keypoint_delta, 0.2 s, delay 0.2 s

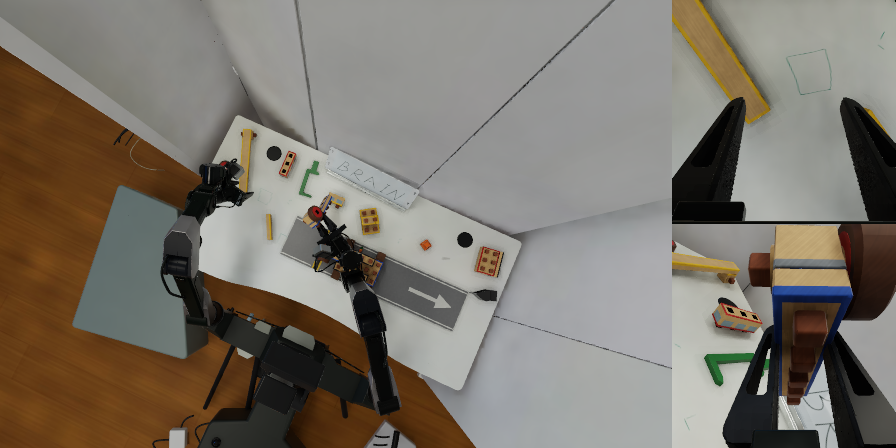R -54 1255 155, -57 -12 81, 66 -66 37, 31. L -320 1304 263, 38 87 32, 80 -13 -58, 66. Camera 1430, 0 99 11, 100 0 0

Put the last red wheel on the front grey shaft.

R482507497543469526507516501 L461520533489505526468495511
